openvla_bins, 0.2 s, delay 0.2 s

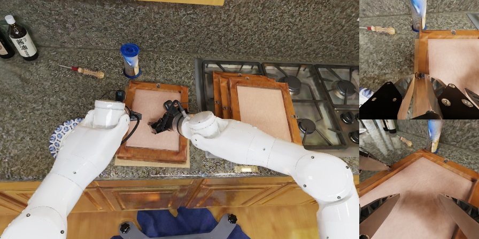R -79 -11 954, -54 -15 83, 76 -51 40, 85. L -214 -24 944, -9 -9 99, 99 10 9, 22. Camera 878, 11 -51 -86

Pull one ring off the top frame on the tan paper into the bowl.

128 128 128 128 128 128 253 128 122 120 129 128 128 0
